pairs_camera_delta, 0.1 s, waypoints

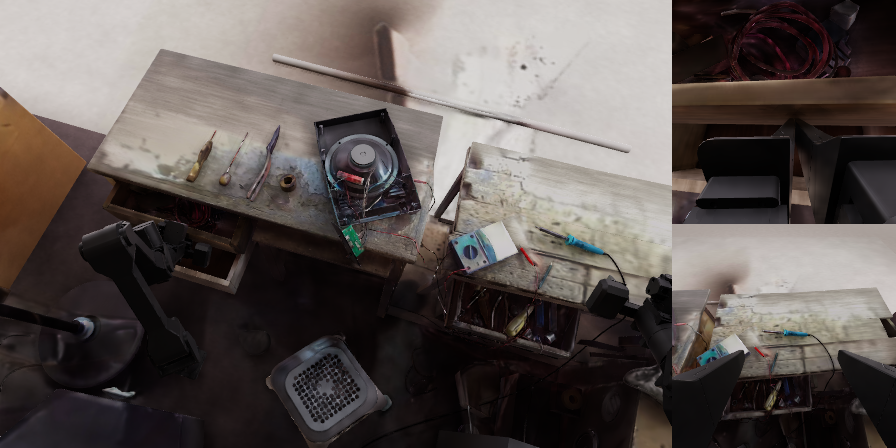R 535 116 782, 24 -43 87, 95 30 -12, 86. L -430 44 1257, 5 -30 95, 96 27 3, 0. Camera 1062, 0 -41 -91

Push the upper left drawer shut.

R: position x=+0 y=+0 z=+0 rotation rx=+0.0 ry=+0.0 rz=-0.1 | L: position x=+11 y=-29 z=+12 rotation rx=+2.9 ry=+0.7 rz=+0.3
